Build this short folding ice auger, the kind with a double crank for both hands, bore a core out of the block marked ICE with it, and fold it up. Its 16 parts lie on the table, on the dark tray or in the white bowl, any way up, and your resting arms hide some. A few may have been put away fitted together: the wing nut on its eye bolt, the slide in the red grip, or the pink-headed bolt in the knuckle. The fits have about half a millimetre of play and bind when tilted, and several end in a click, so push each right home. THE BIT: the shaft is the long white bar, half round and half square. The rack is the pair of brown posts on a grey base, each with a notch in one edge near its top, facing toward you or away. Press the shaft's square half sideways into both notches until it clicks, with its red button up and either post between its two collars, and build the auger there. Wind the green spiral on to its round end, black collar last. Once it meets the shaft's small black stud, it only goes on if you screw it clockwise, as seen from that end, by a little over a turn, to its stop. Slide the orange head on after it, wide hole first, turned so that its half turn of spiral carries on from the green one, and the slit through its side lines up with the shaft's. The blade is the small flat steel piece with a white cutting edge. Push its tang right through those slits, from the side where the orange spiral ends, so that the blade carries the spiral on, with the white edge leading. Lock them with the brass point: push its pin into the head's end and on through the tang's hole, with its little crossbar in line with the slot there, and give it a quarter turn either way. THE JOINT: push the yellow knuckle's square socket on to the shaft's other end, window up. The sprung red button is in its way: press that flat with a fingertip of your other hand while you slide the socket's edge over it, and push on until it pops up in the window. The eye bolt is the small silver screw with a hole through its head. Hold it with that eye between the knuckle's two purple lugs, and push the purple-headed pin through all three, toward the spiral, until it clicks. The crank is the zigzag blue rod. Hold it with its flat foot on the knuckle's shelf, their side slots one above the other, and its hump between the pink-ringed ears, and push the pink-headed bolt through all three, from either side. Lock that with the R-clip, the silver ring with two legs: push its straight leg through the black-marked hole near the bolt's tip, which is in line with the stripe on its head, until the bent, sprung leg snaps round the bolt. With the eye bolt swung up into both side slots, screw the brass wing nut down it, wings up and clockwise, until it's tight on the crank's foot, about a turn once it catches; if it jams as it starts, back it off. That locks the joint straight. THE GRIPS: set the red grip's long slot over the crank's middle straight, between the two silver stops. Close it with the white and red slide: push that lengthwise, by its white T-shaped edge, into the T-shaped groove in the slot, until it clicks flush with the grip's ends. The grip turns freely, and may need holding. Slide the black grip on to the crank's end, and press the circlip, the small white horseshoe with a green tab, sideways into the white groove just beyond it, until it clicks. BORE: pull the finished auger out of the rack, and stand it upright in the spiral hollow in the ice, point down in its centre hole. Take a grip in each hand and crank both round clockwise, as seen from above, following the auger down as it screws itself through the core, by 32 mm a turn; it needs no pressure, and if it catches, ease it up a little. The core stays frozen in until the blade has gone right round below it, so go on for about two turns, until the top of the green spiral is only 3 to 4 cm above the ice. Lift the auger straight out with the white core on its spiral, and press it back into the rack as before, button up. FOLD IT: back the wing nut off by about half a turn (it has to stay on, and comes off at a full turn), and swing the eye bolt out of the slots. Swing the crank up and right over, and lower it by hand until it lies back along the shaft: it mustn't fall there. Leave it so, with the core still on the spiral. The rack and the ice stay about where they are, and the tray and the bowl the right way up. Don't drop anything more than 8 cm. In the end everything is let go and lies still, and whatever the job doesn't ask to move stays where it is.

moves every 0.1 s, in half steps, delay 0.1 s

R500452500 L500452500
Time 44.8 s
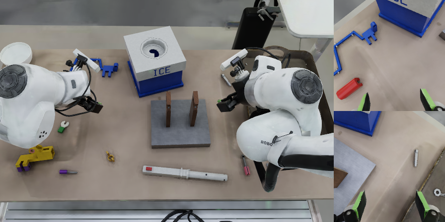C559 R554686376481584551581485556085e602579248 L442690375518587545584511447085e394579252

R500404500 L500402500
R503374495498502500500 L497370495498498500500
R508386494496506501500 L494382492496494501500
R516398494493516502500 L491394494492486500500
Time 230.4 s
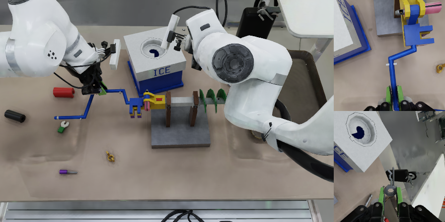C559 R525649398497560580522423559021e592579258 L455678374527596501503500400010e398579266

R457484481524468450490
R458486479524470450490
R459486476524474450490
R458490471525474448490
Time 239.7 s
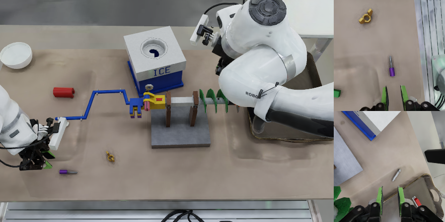C559 R548670393498593538547468582027e597580265 L419697324519597488499488401023e381586225

R545578542468548513500
R545582542468550513500
R546586540469550509500
R543588537470548505500
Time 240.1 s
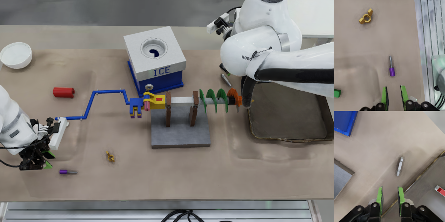C559 R560690402498599512581494558027e593585284 L419697324519597488499488401023e381586225

R519548523485526503500
R502508511
R493482496
R499494496
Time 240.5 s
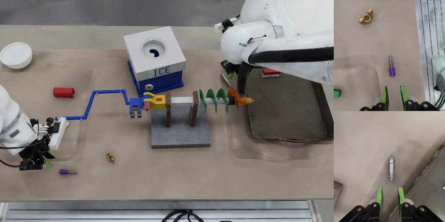C559 R563697405498600505587499549027e592589293 L419697324519597488499488401023e381586225

R500504502
hold
hold
hold
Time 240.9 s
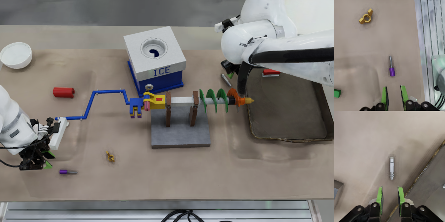C559 R563697405498600506587499549027e592589293 L419697324519597488499488401023e381585226

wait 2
R500526500 L505524497
R501550502498502500500 L509548496
R501546506 L509544496
R500532508 L509532498
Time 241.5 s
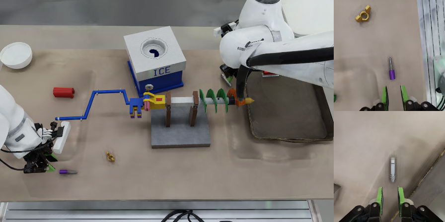C559 R563704405498600504587499548027e591590295 L420704324519597487499487401023e382584229

R501522504 L507524498
R501530502 L507532496
R501526504 L504522499
R499516504 L504514499
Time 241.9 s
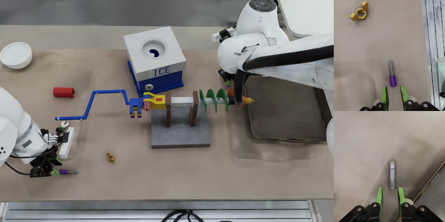C559 R563709405498600504588499548027e591592298 L421709323519597488499488401023e383583233

R500514502 L505514497
R500518502 L505518497
R499512504 L502510499
R499508504 L502508499
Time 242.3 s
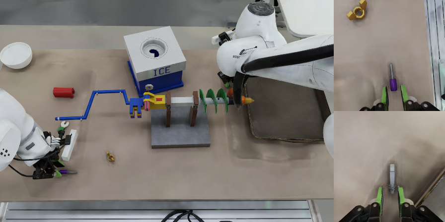C559 R563711405499600504588499548027e590593299 L422711323519597488499488401023e383582235

R499510504 L502512499
R499516504 L502516499
R499514504 L502512499
R500506502 L502504499
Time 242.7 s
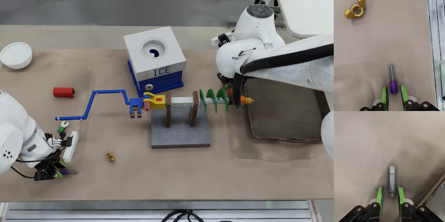C559 R563714406499600504588499548027e590594300 L422714322519597487499487401023e384581237

hold
hold
hold
hold
hold
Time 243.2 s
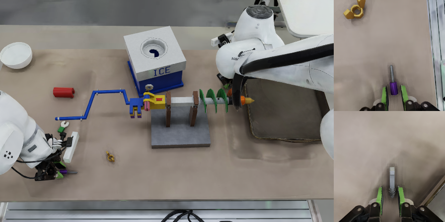C559 R563714406498600505588499548027e590594300 L422714322519597488499488401023e384581237

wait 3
R504500501500502500500
R506502501
R504502501
hold
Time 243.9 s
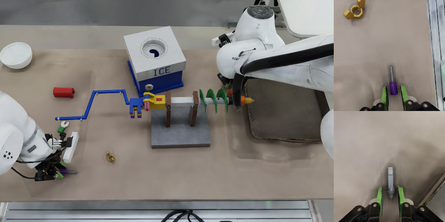C559 R563714406498600505588499547027e590594300 L422714322519597488499488401023e383581237

hold
hold
R500500502502500500473 L500500500500498500477
R500500502502500500473 L500500500500498500477
R500500498500500500476 L500500500500500500480
